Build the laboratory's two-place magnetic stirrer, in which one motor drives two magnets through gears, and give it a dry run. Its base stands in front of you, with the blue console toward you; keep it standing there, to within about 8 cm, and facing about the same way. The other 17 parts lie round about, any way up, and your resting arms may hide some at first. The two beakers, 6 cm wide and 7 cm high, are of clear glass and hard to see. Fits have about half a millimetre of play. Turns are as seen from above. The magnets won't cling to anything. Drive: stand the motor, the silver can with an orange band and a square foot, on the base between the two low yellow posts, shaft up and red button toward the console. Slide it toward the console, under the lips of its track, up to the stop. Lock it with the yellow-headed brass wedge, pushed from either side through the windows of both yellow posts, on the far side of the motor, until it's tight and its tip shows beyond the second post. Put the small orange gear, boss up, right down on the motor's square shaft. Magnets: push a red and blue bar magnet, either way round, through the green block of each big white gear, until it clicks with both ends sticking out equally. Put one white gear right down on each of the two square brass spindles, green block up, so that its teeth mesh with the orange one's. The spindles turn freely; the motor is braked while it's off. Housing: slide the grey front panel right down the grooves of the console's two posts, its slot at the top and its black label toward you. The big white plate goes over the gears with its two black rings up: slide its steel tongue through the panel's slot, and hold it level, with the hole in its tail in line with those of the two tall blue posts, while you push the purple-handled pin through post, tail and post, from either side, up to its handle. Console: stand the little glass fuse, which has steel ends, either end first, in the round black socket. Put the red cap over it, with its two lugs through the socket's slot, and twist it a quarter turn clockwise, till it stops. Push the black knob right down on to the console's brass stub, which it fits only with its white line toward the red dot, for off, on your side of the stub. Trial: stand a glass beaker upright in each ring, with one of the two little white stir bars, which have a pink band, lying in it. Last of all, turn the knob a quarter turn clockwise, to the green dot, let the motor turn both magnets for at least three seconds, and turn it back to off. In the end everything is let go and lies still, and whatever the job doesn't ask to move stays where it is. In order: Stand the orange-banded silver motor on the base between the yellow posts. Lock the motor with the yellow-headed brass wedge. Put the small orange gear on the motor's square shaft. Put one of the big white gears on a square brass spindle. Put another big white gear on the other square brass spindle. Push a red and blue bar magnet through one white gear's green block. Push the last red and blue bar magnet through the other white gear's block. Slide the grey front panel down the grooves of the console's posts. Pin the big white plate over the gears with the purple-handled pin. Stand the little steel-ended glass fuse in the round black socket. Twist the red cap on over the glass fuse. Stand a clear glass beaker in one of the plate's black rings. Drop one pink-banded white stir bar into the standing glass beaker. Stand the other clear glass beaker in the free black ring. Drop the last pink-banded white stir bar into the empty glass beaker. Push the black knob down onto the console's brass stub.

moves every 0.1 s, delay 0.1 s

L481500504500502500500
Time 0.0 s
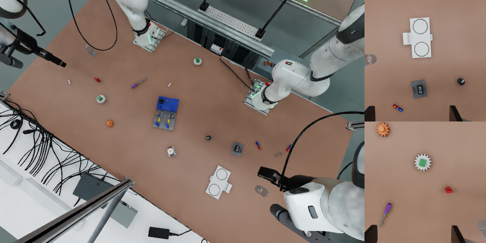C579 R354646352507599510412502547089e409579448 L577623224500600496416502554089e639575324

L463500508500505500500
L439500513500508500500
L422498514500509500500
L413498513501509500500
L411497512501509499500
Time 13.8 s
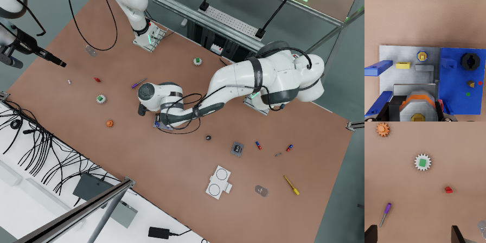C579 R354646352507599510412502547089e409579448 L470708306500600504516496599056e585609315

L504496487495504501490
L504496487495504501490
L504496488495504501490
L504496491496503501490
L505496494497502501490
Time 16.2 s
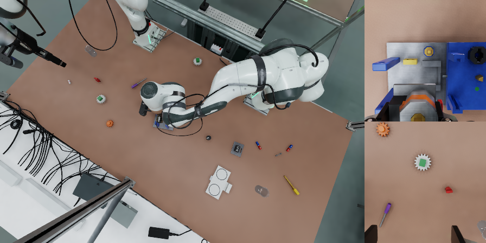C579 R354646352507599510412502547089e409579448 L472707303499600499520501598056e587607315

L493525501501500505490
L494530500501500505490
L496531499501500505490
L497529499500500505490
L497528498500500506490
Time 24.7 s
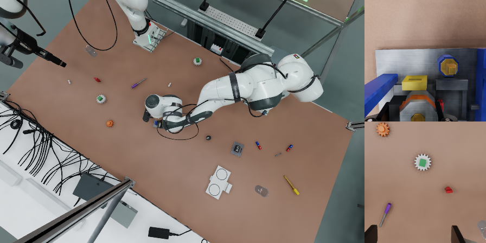C579 R354646352507599510412502547089e409579448 L468736298499600495521505598056e578622313

L509503521504505500490
L509503520504500500490
L509503517503495501490
L509503517503492501490
L509503516503489501490
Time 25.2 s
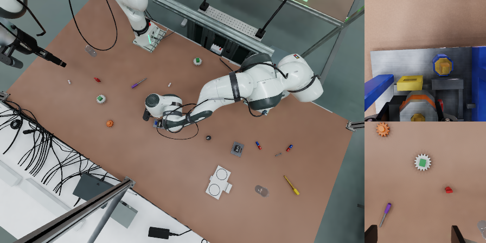C579 R354646352507599510412502547089e409579448 L468736300499600495523505597056e578621314

L509503516503491501490
L508503515503494501490
L507503515504499501490
L507503514504503501490
L507503514504503501490
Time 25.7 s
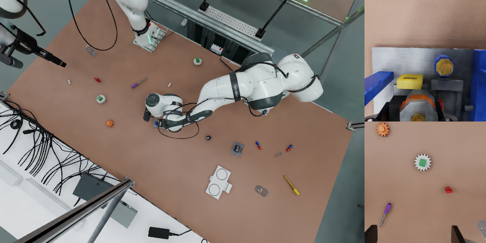C579 R354646352507599510412502547089e409579448 L469736300499600495517505598056e578621314

L507503514504503501490
L507503514504502501490
L507503514504502501490
L507503514504502501490
L507503514503501501490
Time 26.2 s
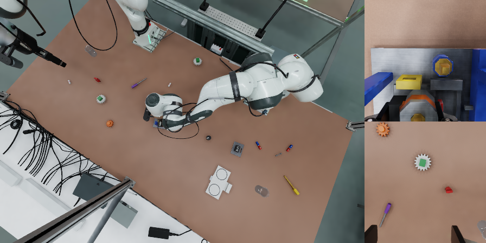C579 R354646352507599510412502547089e409579448 L468736300499600495519505598056e578621314

L507503513503501500490
L507503512503500500490
L507503512503500500490
L507503511503500500490
L507503511503500500490
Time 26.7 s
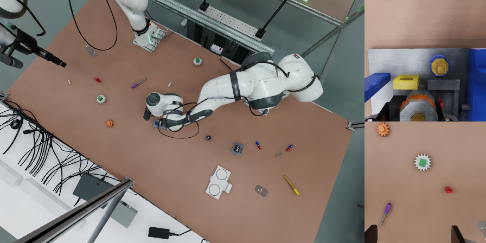C579 R354646352507599510412502547089e409579448 L469736301498600495520505598056e578620314

L507503509503500500490
L507502511504501500490
L508502513505502500490
L508501515504500500490
L509500516503498500490
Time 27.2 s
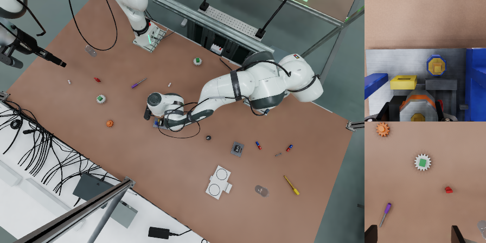C579 R354646352507599510412502547089e409579448 L469736302497600496521505598056e579619314

L509500517
L509499519501497498490
L509499520501499497490
L509499521500501496490
L509499521501501495490
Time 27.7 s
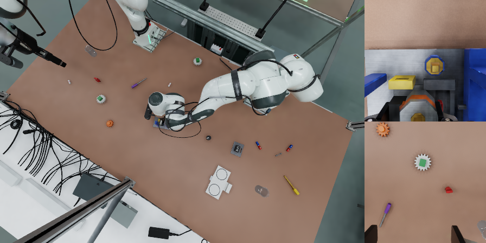C579 R354646352507599510412502547089e409579448 L469736303496600496520505598056e579618314

L509499521502500494490
L508499520503498495490
L508499519504496495490
L507499519505497496490
L507499519505499497490
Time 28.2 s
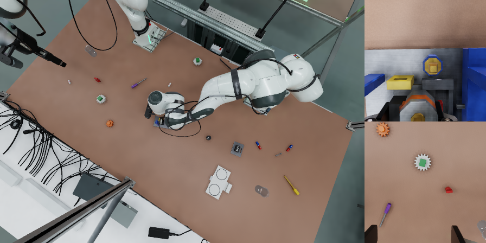C579 R354646352507599510412502547089e409579448 L470736305497600497520503598056e579618315

L506498513502501499490
L505498506501502501490
L505498505500500501490
L505498507499498501490
L505498508498498500490
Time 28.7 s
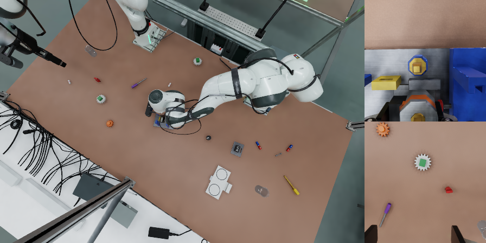C579 R354646352507599510412502547089e409579448 L470736308497600500521501598056e579617315

L505498509497497499490
L505498510497499498490
L505498511497502497490
L505498511498501497490
L505498511500500497490
